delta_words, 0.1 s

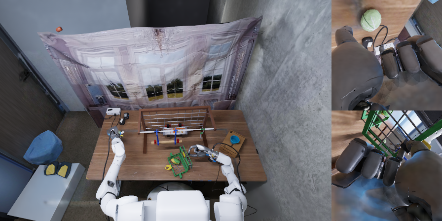R 157 1202 535, -88 31 -36, 39 2 -92, 8, tips -44 -158 227, -45 -173 229, -17 -147 130, 6 -146 128, 25 -145 122. L -464 1234 755, -23 95 19, -71 -30 64, 73, tips -89 125 219, -90 211 218, -37 148 124, -17 150 124, 3 154 118. Camera 1346, -2 77 63, 100 3 0

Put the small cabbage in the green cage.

R right 0 tipaway 0 close 8t500500500i500500500r500500500l500500500 L left 8 down 2 away 15 ccw 1 open 2i500500500r500500500
